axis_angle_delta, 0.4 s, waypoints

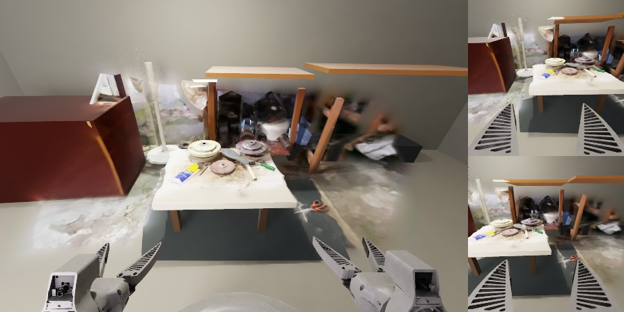R 344 -255 235, 95 1 -32, 0 -100 -1, 119. L 335 273 221, 93 3 -37, 2 -100 -2, 119. Base. Camera 37 26 664, 87 -1 -50, 0 -100 1

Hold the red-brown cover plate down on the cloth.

right position: 0.0 0.0 0.0
left position: 0.0 0.0 0.0
base: 2.1 -0.1 -0.1
